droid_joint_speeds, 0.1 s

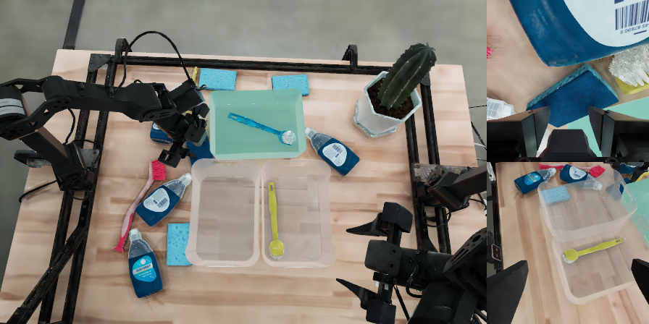R joints 48 91 101 -77 36 54, -183 -159 303, 17 66 -73, 97 -24 1, 79. L joints 29 96 46 -26 19 49, 99 158 25, -17 -40 -90, 92 -39 0, 46. Camera -221 19 939, 30 1 -95, 5 -100 0

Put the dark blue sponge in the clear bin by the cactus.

[0.00, 0.00, 0.00, 0.00, 0.00, 0.00, 0.01, -0.15, -0.30, -0.34, 0.27, -0.23, -0.87, 0.44]
